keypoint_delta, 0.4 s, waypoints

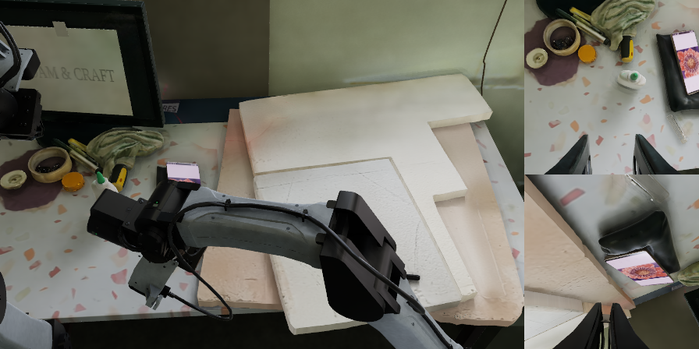R -137 721 495, 0 81 59, -89 -27 36, 7. L -356 532 564, 2 86 50, 100 1 -6, 29. Camera 844, 0 75 66, 100 0 0

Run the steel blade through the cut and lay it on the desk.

R485535475504492510513505494 L500500499505500500496500501
